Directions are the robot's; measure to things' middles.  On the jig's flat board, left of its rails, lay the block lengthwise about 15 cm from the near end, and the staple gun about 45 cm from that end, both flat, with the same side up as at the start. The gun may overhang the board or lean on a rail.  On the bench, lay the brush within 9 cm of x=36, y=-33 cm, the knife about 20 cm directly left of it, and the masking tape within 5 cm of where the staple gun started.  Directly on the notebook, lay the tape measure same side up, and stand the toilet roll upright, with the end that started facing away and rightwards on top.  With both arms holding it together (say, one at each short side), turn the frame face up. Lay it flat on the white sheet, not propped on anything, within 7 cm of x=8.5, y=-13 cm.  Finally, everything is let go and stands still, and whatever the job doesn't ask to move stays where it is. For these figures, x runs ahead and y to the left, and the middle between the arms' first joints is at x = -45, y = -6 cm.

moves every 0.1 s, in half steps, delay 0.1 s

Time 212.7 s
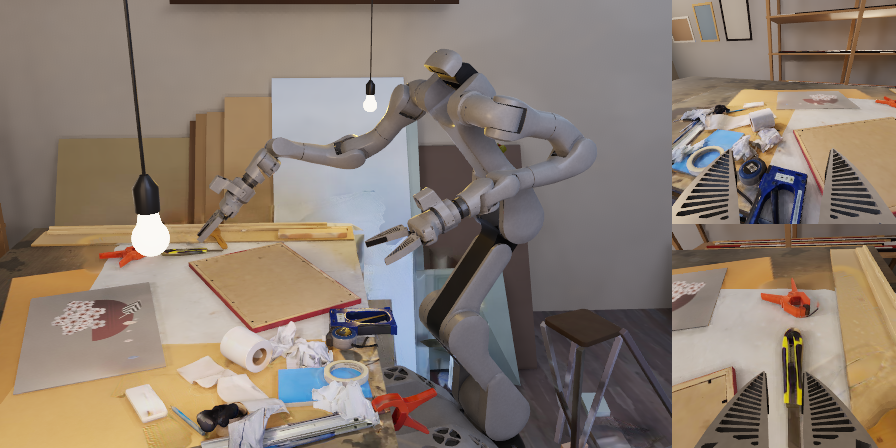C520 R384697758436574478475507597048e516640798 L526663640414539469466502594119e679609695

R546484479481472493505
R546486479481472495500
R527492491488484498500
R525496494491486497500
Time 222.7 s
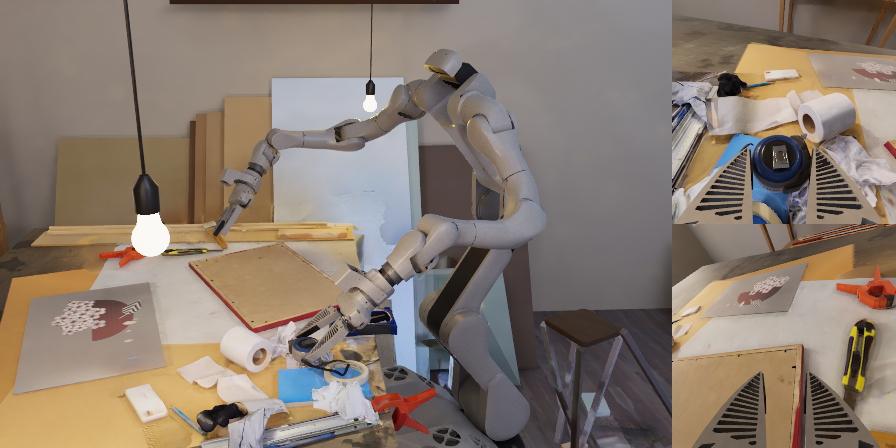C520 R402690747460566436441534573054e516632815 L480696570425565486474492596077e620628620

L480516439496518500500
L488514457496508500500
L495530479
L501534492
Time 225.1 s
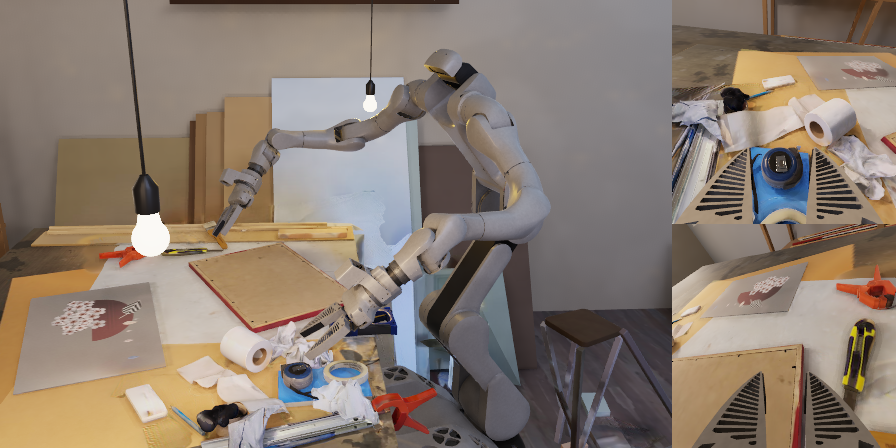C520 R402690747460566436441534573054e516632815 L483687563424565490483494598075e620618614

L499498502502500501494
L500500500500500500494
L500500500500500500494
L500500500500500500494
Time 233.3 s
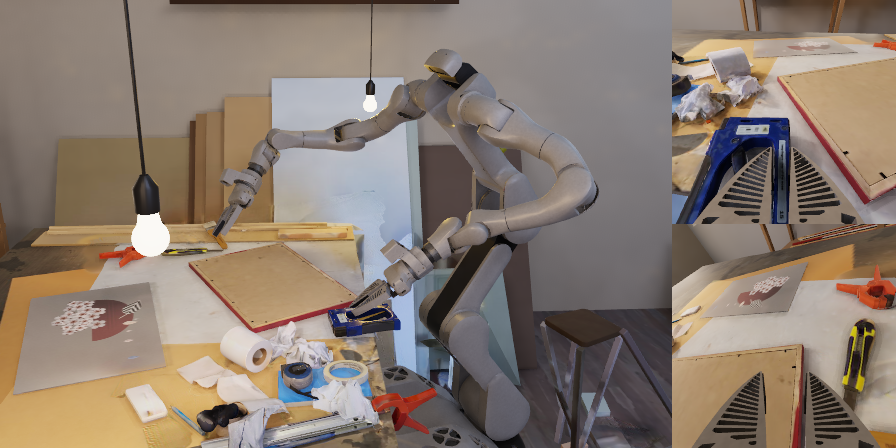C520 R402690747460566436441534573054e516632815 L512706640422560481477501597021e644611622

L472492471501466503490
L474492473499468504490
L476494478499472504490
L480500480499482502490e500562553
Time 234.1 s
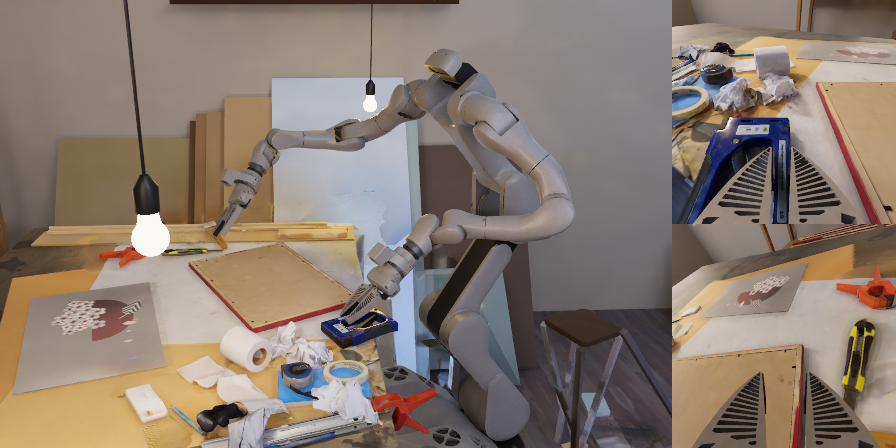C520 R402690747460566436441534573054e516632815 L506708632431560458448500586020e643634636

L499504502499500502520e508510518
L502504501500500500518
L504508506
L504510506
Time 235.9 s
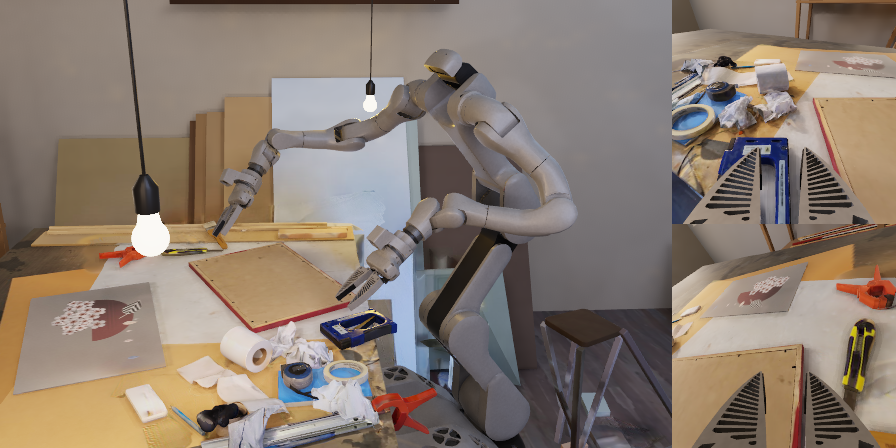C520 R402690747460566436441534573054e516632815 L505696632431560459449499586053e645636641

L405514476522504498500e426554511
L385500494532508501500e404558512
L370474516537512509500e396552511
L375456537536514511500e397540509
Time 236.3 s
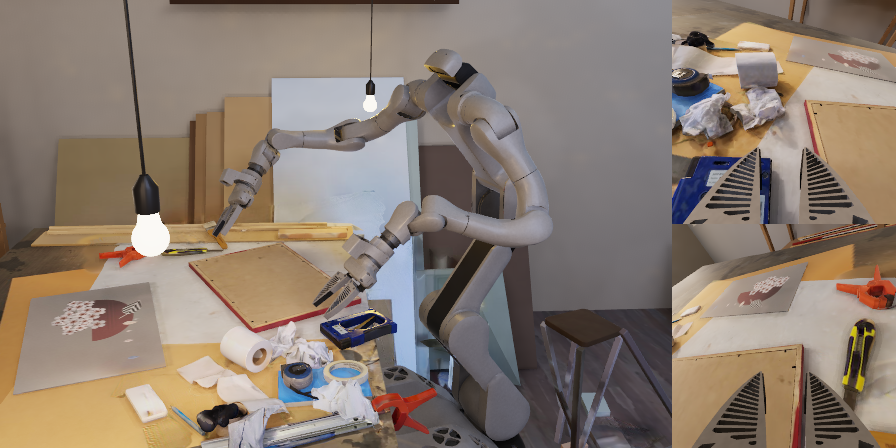C520 R402690747460566436441534573054e516632815 L484699631429567478454480587053e629646643

L397446543532516512500e410528507
L431454532520512509500e438516505
L469478514509504505500e471506502
L490492503
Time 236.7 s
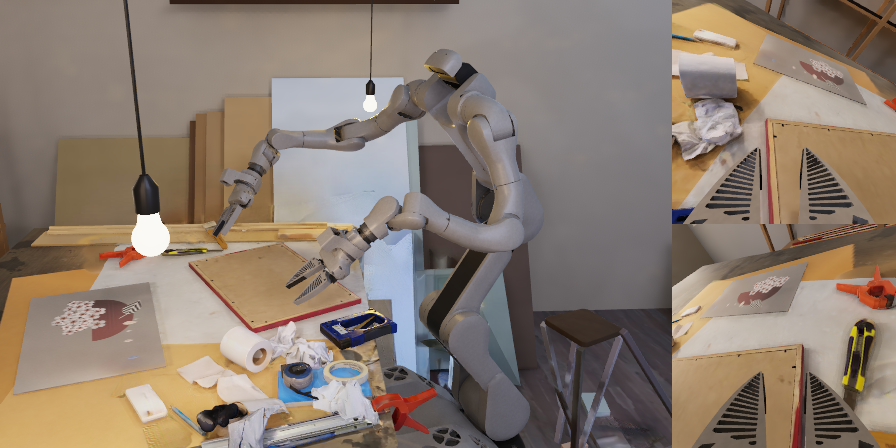C520 R402690747460566436441534573054e516632815 L470691637425566494462465586053e616650644

hold
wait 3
R497528486505500491500 L485526499503500491500
R494550476512498485500 L476550502509502482500
R490542471510498484500 L473548503509502482500
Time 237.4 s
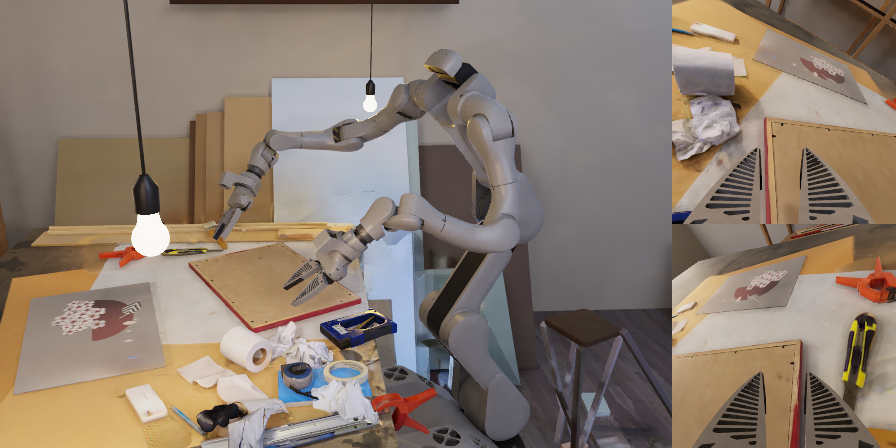C520 R402695746463570439442534574054e514631813 L468695637427569496461464585053e613650643

R485518477505500491500 L478530501504502489500e459486472
R491518484504500495500 L486526503502502494500e481484470
R499526491 L493528489500500496500
R500524494501500496500 L496526494
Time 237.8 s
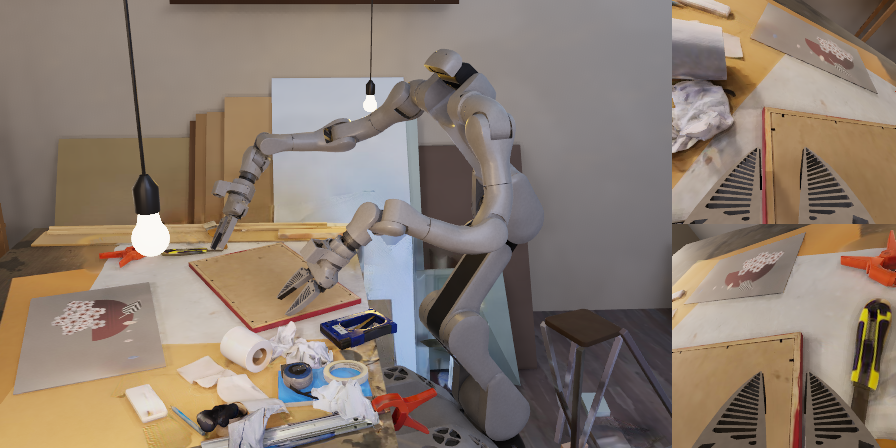C520 R400702742468575442444535575054e508629804 L465703639433574501460463584053e604649639

R498518495 L496520494499500497500
R496514494 L498516495
R500514496 L500514496
R501512498 L501514496e503492486
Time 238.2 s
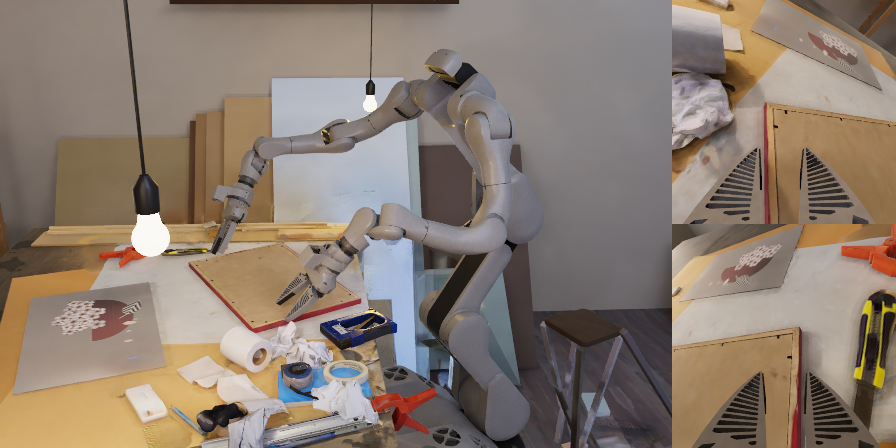C520 R400705742468575442445535576054e507630802 L464706638434575501459463584053e603648638

R503510499 L501512496e503490486
R502512501 L503512497
R502514501 L502512501
R503514499 L504514501
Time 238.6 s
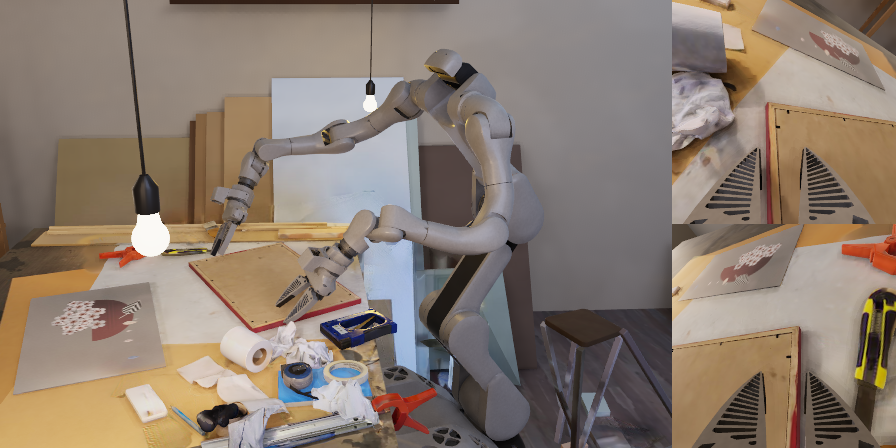C520 R400706742468575442445535576054e507630801 L464707638433575500459463584053e604647637

R501512498 L503514497
R503508499 L503510497
L503506497
L503504497
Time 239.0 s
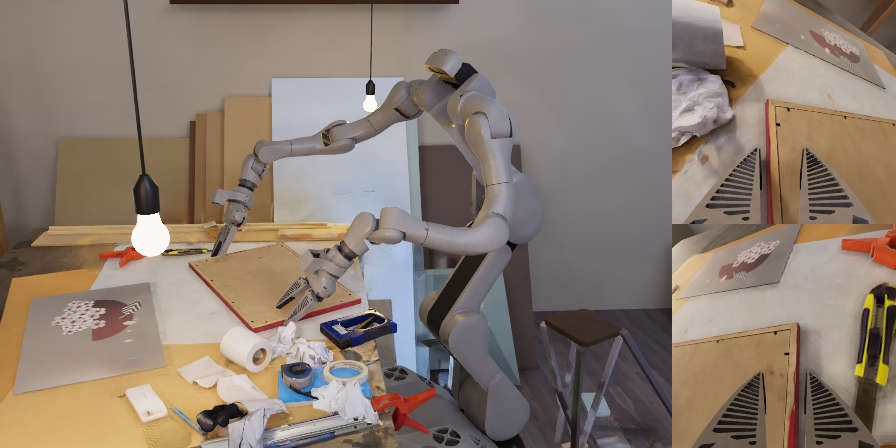C520 R400708742468575442445535576054e507630801 L464708638434575501459463584053e604647637

L503504497
L503504497
L503504499
hold
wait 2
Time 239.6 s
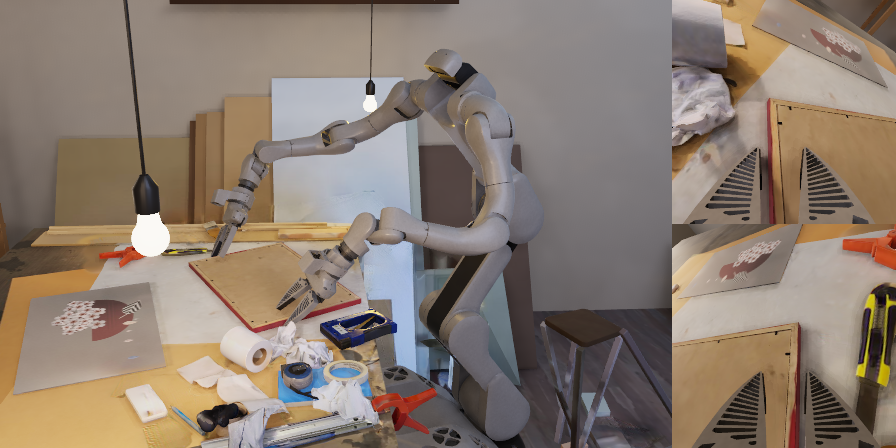C520 R400708742469575442444535575054e507630801 L464709638434575500459464584053e604647637

hold
R501496498 L497496501
R501492496 L497492503
R505494493 L495494507
R507498492 L493496514
R509500488 L492496516
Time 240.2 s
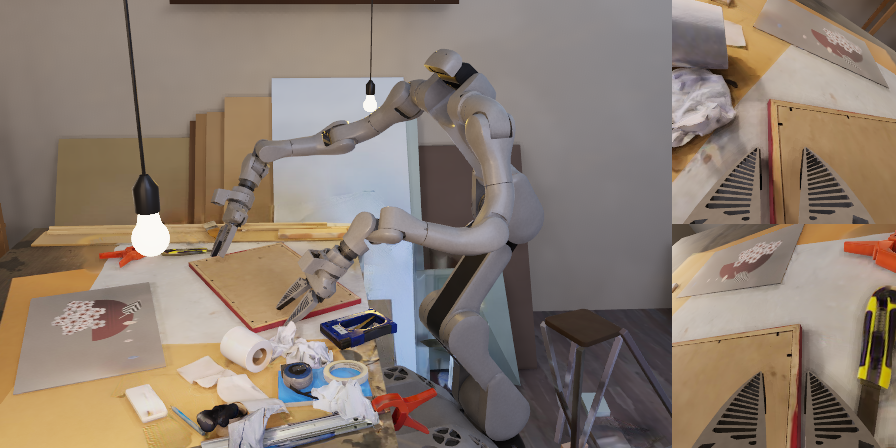C520 R401707741468575443444534576054e507631801 L464709639434575500459464584053e604648637

R509500486 L491496514
R510496484 L490496511
R512496485 L490494511
R512496485 L490494511
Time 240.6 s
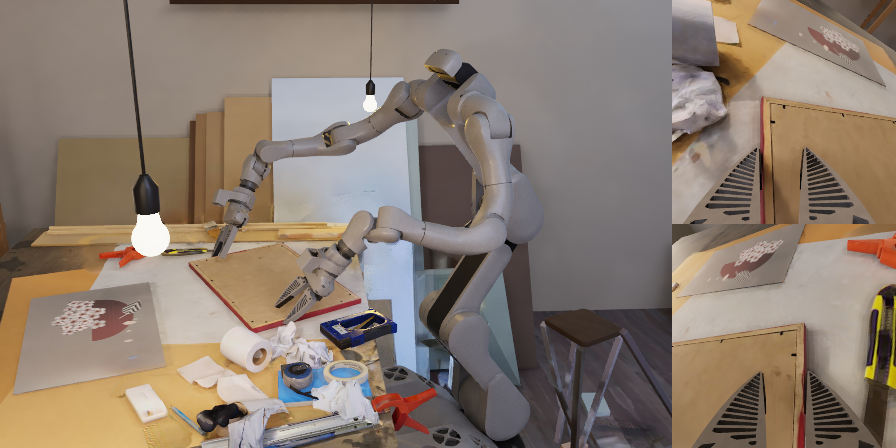C520 R401707739468576443444533576054e508631801 L463709641434575500459464584053e603648638

R513496483 L491494514
R513494481 L491492514
R514492480 L490492516
R516484480493498502500 L492482516500502506500
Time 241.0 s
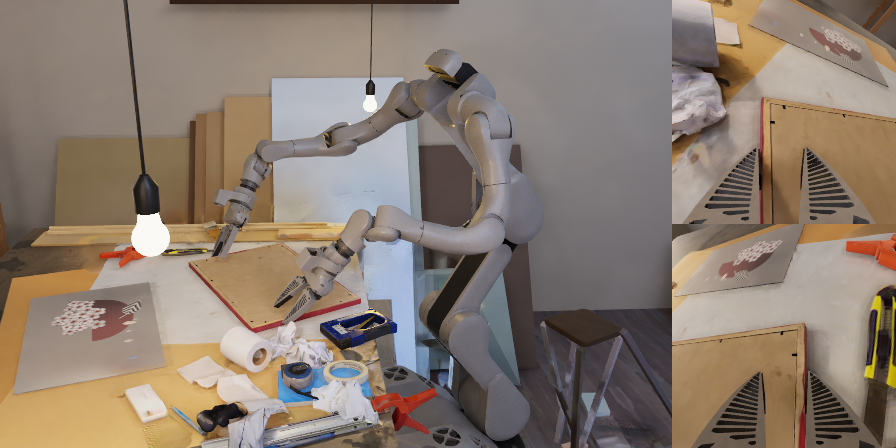C520 R401707739467576444444532577056e509632802 L462709641435576499458465584055e602648639

R516474480489498507500 L494472517498502512500
R520462486488498510500 L498460523496504518500
R523456489484500513500 L499454525493506519500
R537448499482502519500 L501444526492508523500
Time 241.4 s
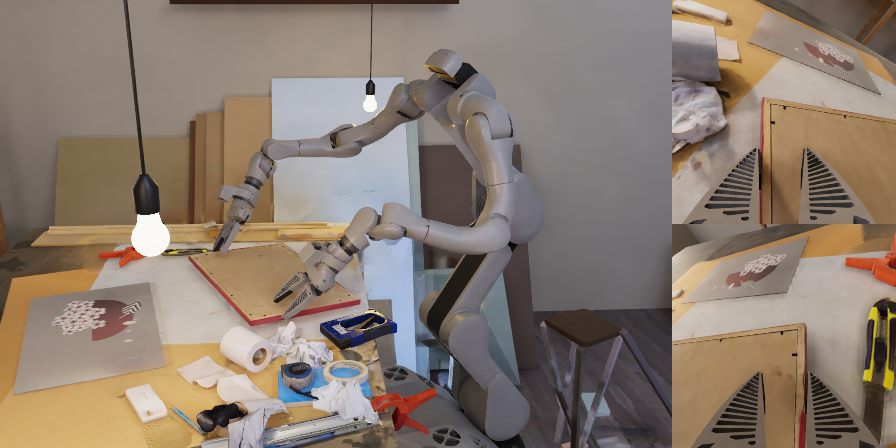C520 R402700739460570441442531576056e518636809 L462702640428569494461467586055e608648639

R550444508482504521500 L502436529490512526500
R567450514484506522500 L506436530490514526500
R577454518484508522500 L507440528488516526500
R586458517484508522500 L509442527488516526500
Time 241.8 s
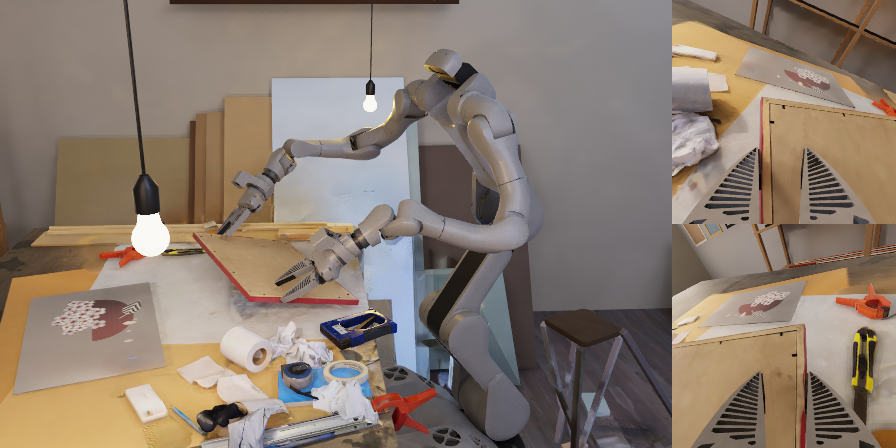C520 R408687745445556438442528577056e534641820 L462691642417556494472469591055e618646638

R588460515484508522500e643526534 L511442528490518526500
R589460512484508522500e642520518 L517442528492516529500
R590460510484508522500 L524442528492514529500
R583456507485504524500 L533444533492512529500
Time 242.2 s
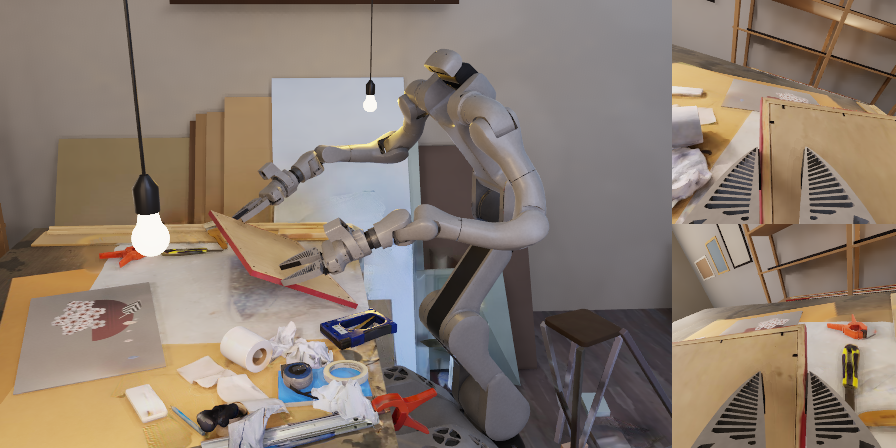C520 R421676751431539439444523579056e560645827 L465679644408538497486474596055e629641636

R577452505484500526500 L538444535491510531500
R571452503483498528500 L546446538493508531500
R570454502485496529500 L549450539493506531500
R570456502485494529500 L555456542493504530500
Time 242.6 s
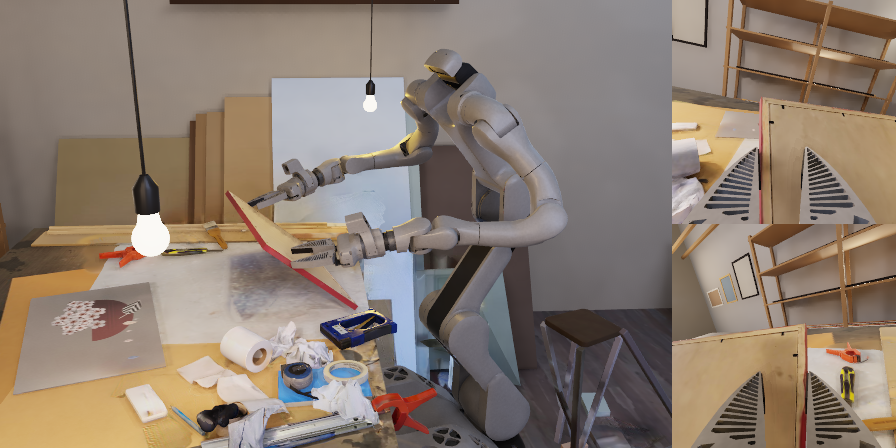C520 R433666756423517439442518579056e581645826 L472668647402518498495481598056e641638639

R569460504485494529500 L557458542493504530500
R571466505487496529500 L559462543493506531500
R573468505487496529500 L561466544491506531500
R575472504487494529500 L563470542491506531500
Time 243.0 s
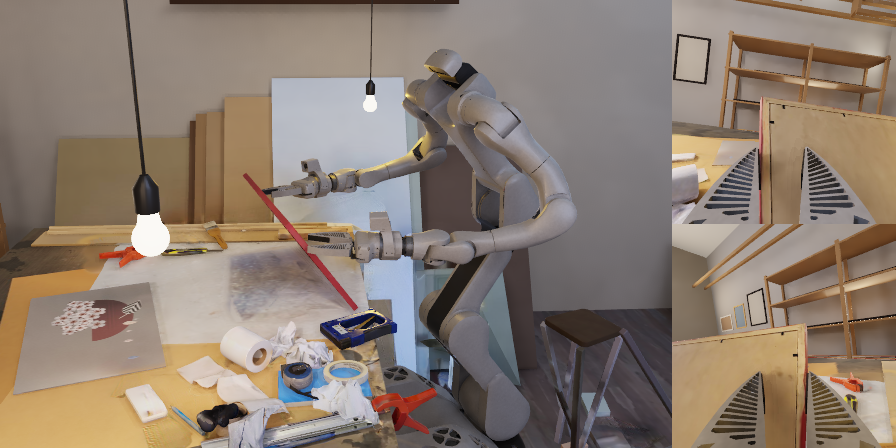C520 R445657760421495439438512578057e593645821 L484659651400496497498488599056e649637646

R575474504489494530500 L563472542491506531500
R575476504496494511500 L563476542495506513500
R573478504504492495500 L563476542500508494500
R567482503506490489500 L556478544502510488500
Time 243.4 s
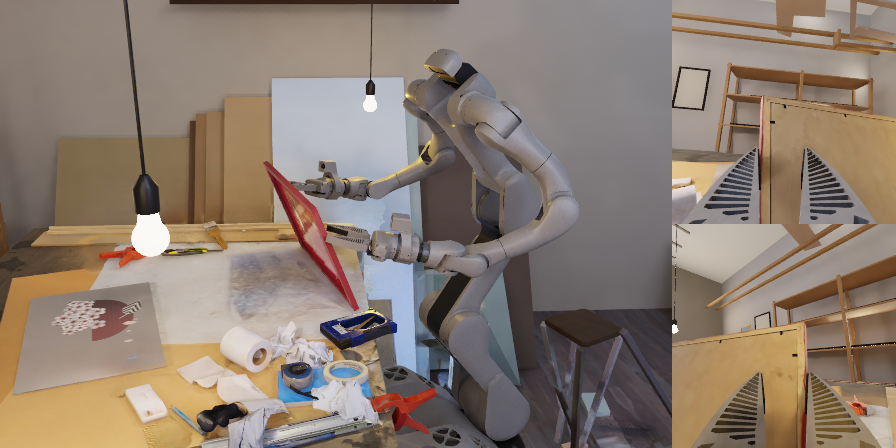C520 R459651765423482438436508577057e602642817 L498652656402483499501492600056e655634651

R570490502505490487500 L559486543505510487500
R577490505506490485500 L564488545503508486500
R571492503505490487500 L559490543503508486500
R573498504505490487500e551438517 L561494542505510487500
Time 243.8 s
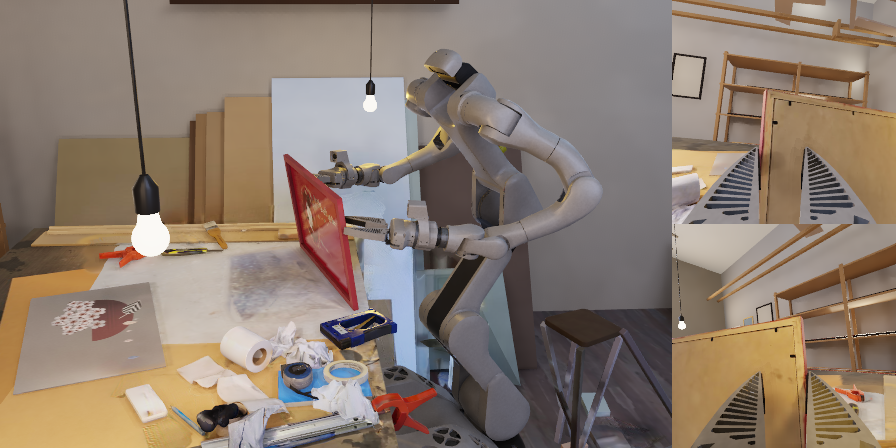C520 R470648770423491436436511576057e614630824 L509650661400492501502489599056e667620650

R576498502505488487500e551438512 L561496542505510487500
R570498502503490486500 L559496543504510489500
R547500494501492492500 L536496535504508495500
R541502492502492494500 L529496532503508497500
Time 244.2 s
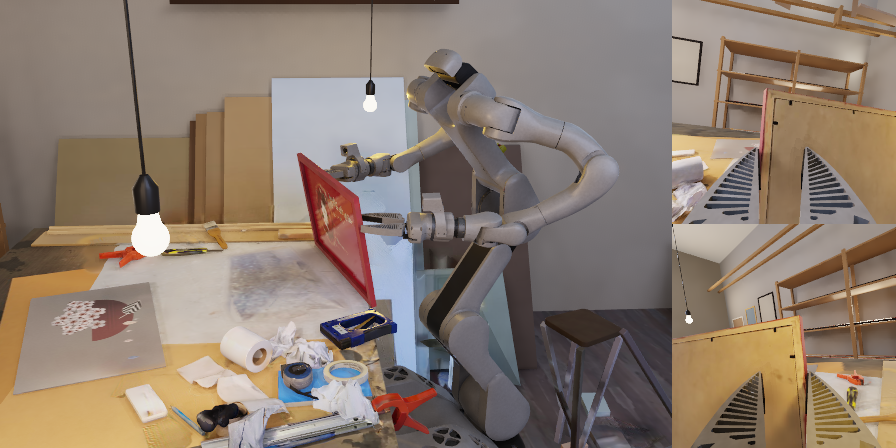C520 R480648774425499434435514574057e622620827 L520650664400499503504486599056e674608650

R541500492502492494500 L527496531504508495500
R541500492500492494500 L529500532502508494500
R538502490500492494500 L525502531502508494500
R534504489501492496500 L519504528501508496500
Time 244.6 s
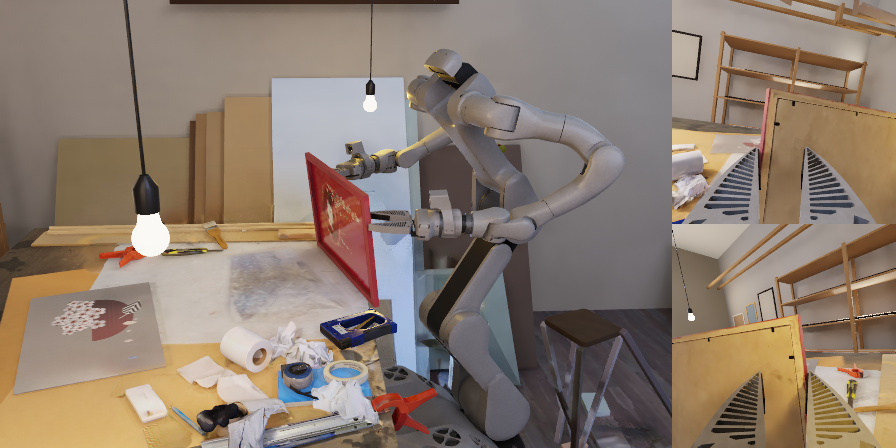C520 R485648775425501434434515574057e625615827 L524649666400502504504484599056e676603650

R530506488501492496500 L516504527501506496500
R526506486501492496500 L514506526501506496500
R524506486501492496500 L512506526501508496500
R524506486500492496500 L512506526500508496500
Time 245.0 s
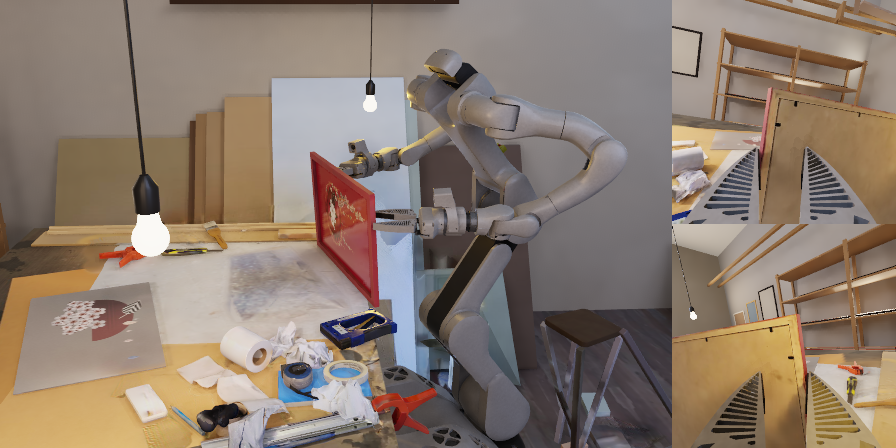C520 R488648776426503433434515574057e626612828 L527649667400503505504483598056e677599651

R526508486500492496500 L512508526501508496500
R524508486501492496500 L512508526501506496500
R521508484501492496500 L508508524501506498500
R517508483501492496500 L504508523499506497500
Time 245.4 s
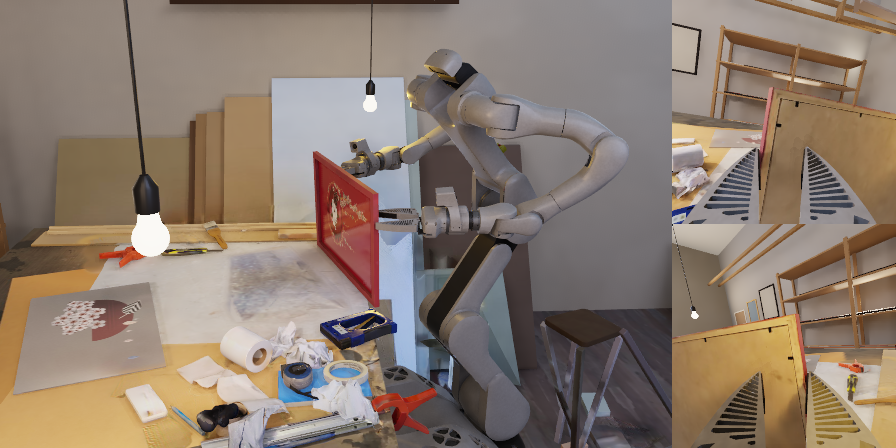C520 R490648777426504433434516573057e627610828 L529649667400504505504482598056e678597650

R515508482501494498500 L502508522499508497500
R515508482499494497500 L501508522499508497500
R515506482499494497500 L501508522501506498500
R513506481499494497500 L501508522
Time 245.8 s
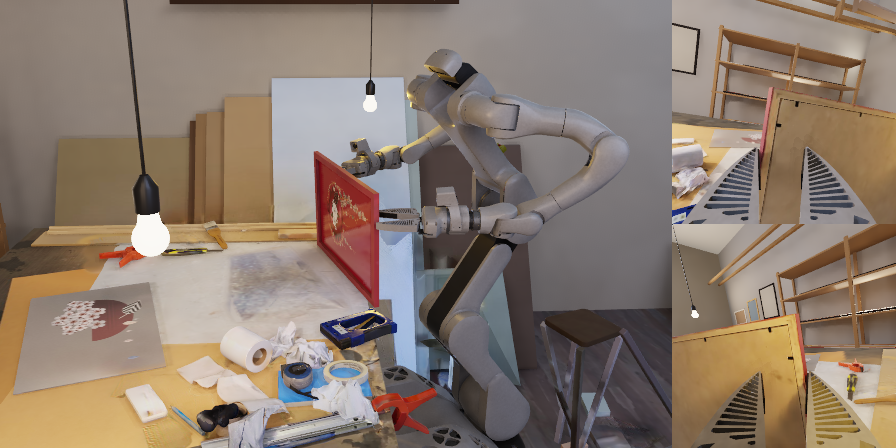C520 R490648777426504432434516573057e627610828 L529649668400504506505483598056e678597650

R513508481499494497500 L501508522501506498500
R513508481499492497500 L501508522501506498500
R513506481499492497500 L501508522501506498500
R513508481501494498500 L501508522501506498500
R515508482501494498500 L502508522501506498500
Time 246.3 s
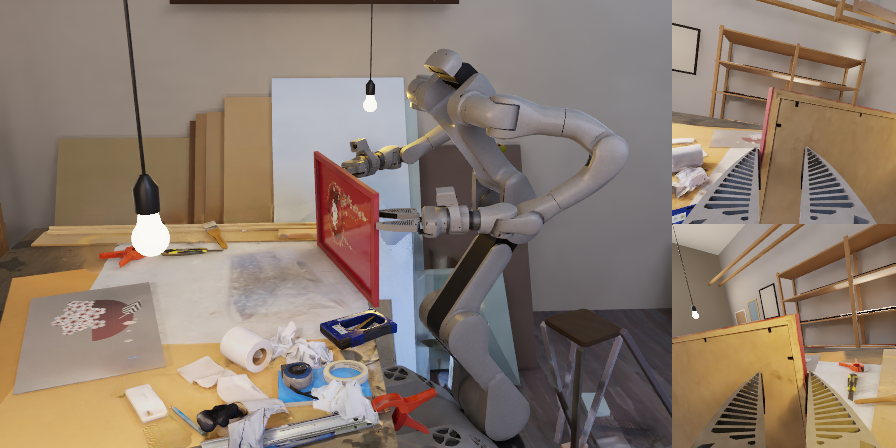C520 R490648777426504432434516573057e627610828 L529649668400504506505482598056e678597650

R513508481501494498500 L502508522501506498500
R513508481501494498500 L501508522501506498500
R513508481501494498500 L501508522501506498500
R515510482501494498500 L502510522501506498500
R517514483501494498500 L504514523501506498500
R521516482501494498500 L508516524499506497500
R525518484501492498500 L512518526499506497500
R531518486501492496500 L517520528499506497500
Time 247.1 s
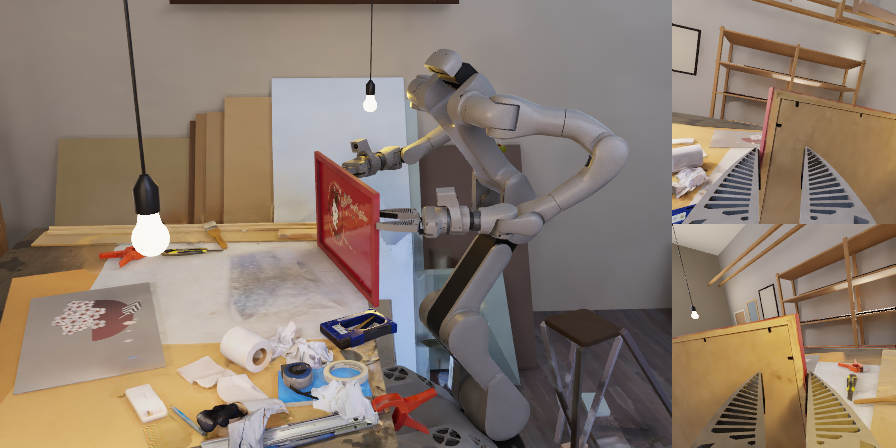C520 R490648778426504433434516573057e628610827 L529649668400504505505482598056e678597651

R535520487500494496500 L523522530500506496500
R540522491500494496500 L528522529500506496500
R544522491501492496500 L531522533500506496500
R544522491501492496500 L531522533500506496500
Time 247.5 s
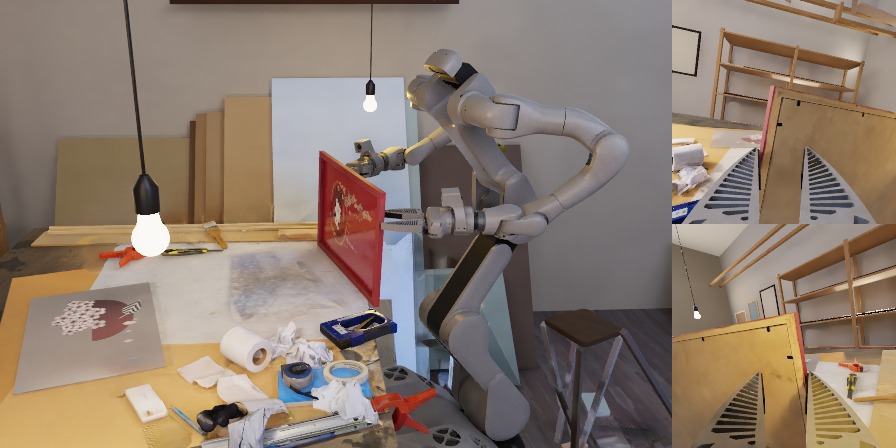C520 R494648779426503433434515573056e629609826 L533650669400503506505483598056e679596653

R500500500500500500500 L500500500500500500500
R500500500 L500500500
R494502493 L493502502
R496502494 L493500502
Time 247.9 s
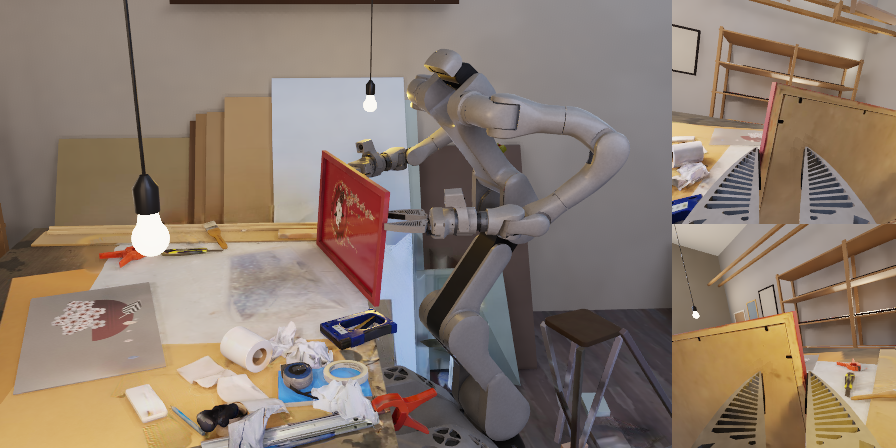C520 R494649780426503433434515574056e630608826 L535651671400504506505483598055e679596654

R498502495 L496500500
R500502496
R501502496
R505502498 L501502503
R509502499 L505502504
R513502500 L511502506
R515502499 L512502507
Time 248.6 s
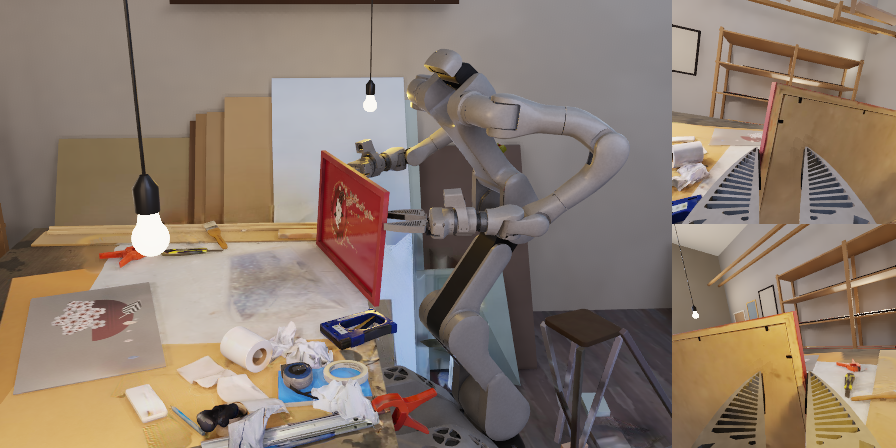C520 R494649780426503433434515574056e629609825 L535651671400503506505483598055e679596654

R513502500 L509502505
R510502502 L509502503
R509502503 L509502503
R504502506 L509502499
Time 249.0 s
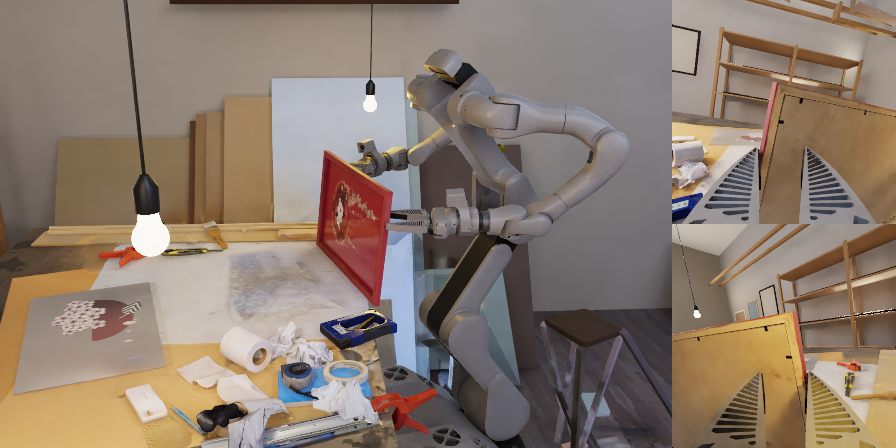C520 R496649780426503433434515574056e630608825 L536651671400503506505483598055e680595655

R501502509 L507502494
R499502508 L505502493
R498500506 L502502494
R498498506 L500502494
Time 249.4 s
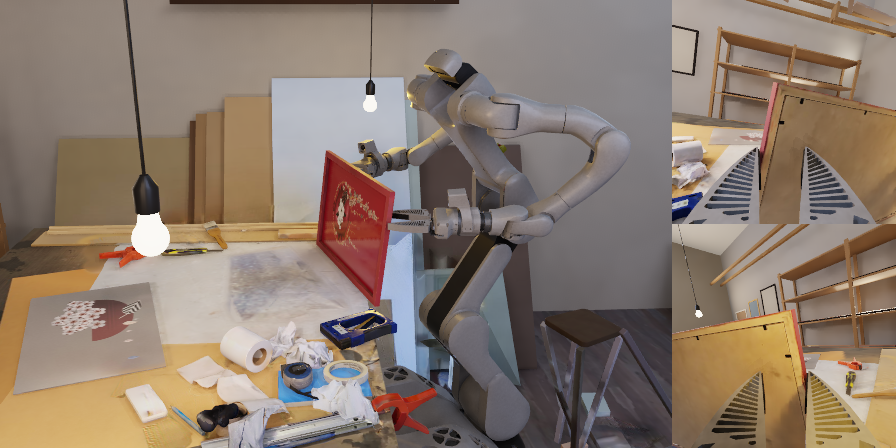C520 R497649781426503432433515573056e630608825 L537651671400503507506483598055e680594654

R498498506 L500502494
R498498506 L500502494
R496498505 L500502494
R498498506 L500500494
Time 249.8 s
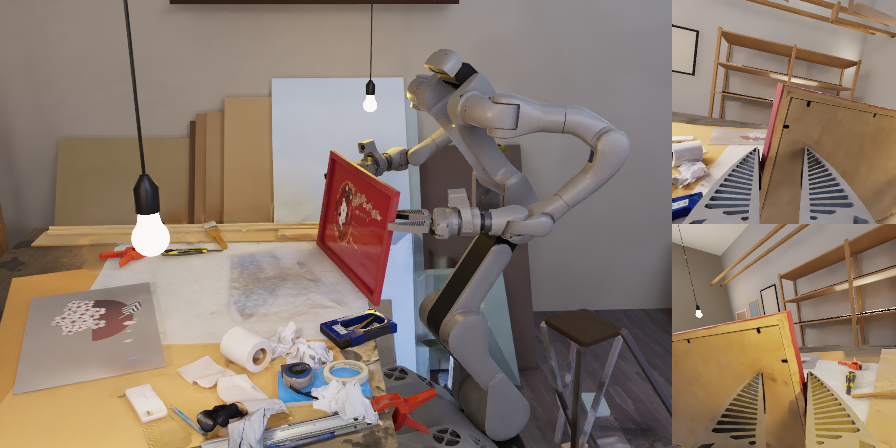C520 R497649781426503432433515573056e630608825 L537651671400503507506483598055e680594654

R499498504
hold
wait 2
R497502503500500500506 L500500496500500500507
R496502505500500500506 L501502492500500500507
